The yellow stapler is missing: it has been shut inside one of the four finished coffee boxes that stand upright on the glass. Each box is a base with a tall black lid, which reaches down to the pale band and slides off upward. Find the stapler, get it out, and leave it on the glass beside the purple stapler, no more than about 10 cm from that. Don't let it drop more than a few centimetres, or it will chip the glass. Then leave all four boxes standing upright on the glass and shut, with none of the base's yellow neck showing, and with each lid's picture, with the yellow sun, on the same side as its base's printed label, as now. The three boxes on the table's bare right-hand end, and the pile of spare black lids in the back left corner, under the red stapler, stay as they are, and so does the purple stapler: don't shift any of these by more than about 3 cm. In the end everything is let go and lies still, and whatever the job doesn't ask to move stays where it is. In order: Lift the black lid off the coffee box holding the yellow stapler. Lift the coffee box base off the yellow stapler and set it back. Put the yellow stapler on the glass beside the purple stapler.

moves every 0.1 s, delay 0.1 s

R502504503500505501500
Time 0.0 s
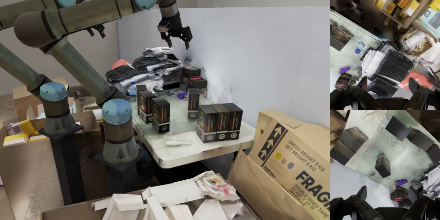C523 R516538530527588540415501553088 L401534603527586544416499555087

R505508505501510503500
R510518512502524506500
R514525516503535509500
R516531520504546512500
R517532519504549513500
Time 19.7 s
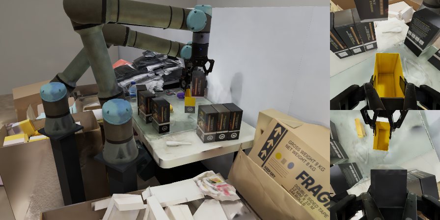C523 R538574519500600500600500498059 L537611559496575434400502508054

L507524504491493503490
L501519501
L500518501
L500511501500500500523
L499507501500500500523
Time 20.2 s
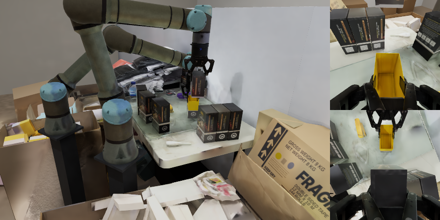C523 R538574519500600500600500498059 L539618560499570428400500502057

L499503501500500500523
L499502501500500500517
L499502501500500500505
hold
hold
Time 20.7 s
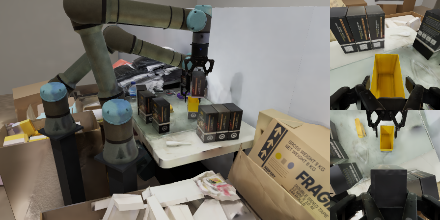C523 R538574519500600500600500498059 L539619560499570428400500502076

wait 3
L500492502
L500484504
L494463511504499501500
L487447516509498501500
L463451523526494502500
L444467526539491503500
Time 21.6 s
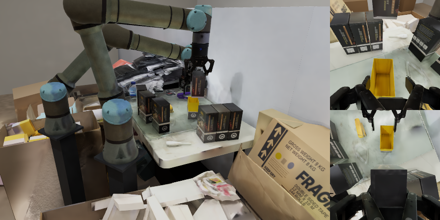C523 R538574519500600500600500498059 L534604566499577437400498499076

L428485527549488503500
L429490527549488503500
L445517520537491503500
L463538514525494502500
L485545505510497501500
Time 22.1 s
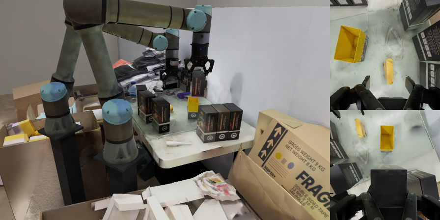C523 R538574519500600500600500498059 L507607576500600496402499482076

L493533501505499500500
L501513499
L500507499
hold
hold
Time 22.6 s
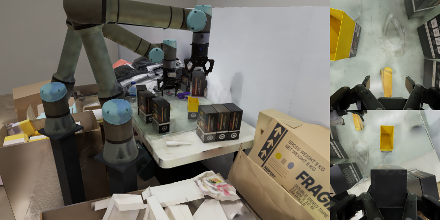C523 R538574519500600500600500498059 L505615577500600501402500481076

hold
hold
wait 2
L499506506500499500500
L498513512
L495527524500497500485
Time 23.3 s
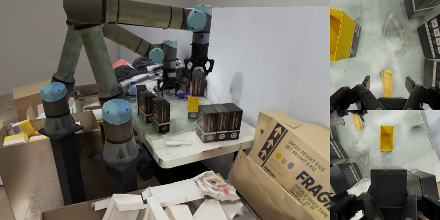C523 R538574519500600500600500498059 L505617578500600501402500481076

L492537531499497500485
L493542525499497500486
L496540514
L498533503
L498528502
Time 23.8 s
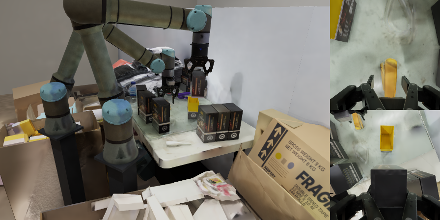C523 R538574519500600500600500498059 L503633587500600500402500478062

L499515500500500500460
L499507500500500500460
L499500500500500500460
L499501500500500500460
L499501500500500500468
